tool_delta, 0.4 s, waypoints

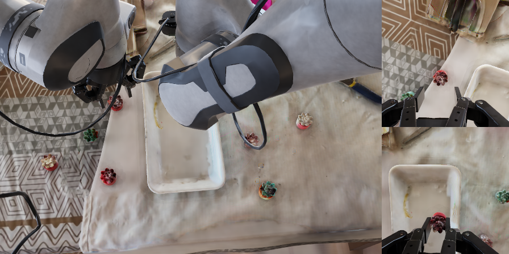R 29 771 397, -1 100 2, 99 1 11, 28. L -137 786 411, 0 100 0, 90 0 43, 54. Camera 849, 2 92 40, 100 -2 0

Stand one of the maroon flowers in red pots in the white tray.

R497497511499498500490 L500500500500501500501
